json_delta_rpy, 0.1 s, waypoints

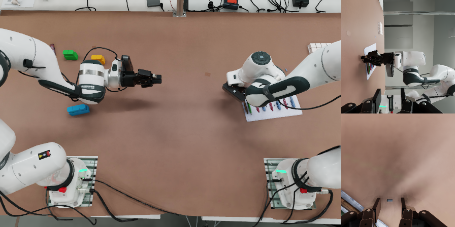R 417 -295 11, 0 0 -100, 66 75 0, 38. L 412 107 195, -1 -100 0, 0 0 100, 36. Camera -38 56 1038, 32 0 -95, 0 -100 0

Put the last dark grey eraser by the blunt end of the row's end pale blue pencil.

{"right": {"position": {"x": -2.1, "y": -2.0, "z": 3.4}, "rotation": {"roll": 0.0, "pitch": -0.1, "yaw": 0.0}, "grip": 0.00}, "left": {"position": {"x": 0.1, "y": -0.7, "z": -0.3}, "rotation": {"roll": -0.1, "pitch": 0.0, "yaw": -0.4}}}
